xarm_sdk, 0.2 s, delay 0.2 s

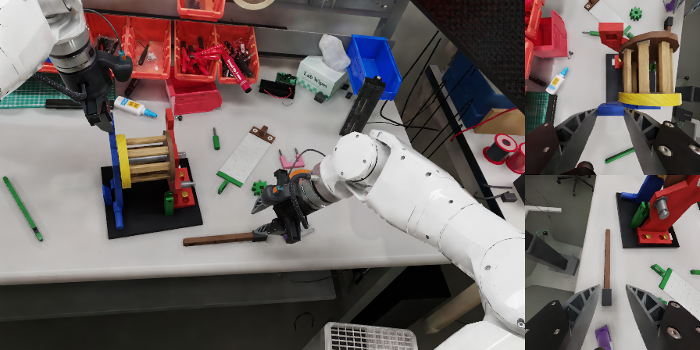R 457 -150 73, 6 49 -87, 97 19 17, 37. L 580 172 185, 6 -23 -97, -96 -28 1, 34. Camera -15 -8 858, 60 -15 -79, 0 -98 18
right.set_servo_cartesian([457.5, -150.4, 72.9, 168.6, -27.4, 106.5])
right.set_gripper_position(379)
left.set_servo_cartesian([579.6, 171.7, 184.5, 179.4, -13.4, -73.7])
left.set_gripper_position(347)

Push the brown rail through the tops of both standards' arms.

right.set_servo_cartesian([462.9, -171.7, 57.1, 176.0, -28.1, 102.9])
right.set_gripper_position(371)
left.set_servo_cartesian([579.6, 171.9, 184.5, 179.4, -13.5, -73.7])
left.set_gripper_position(0)
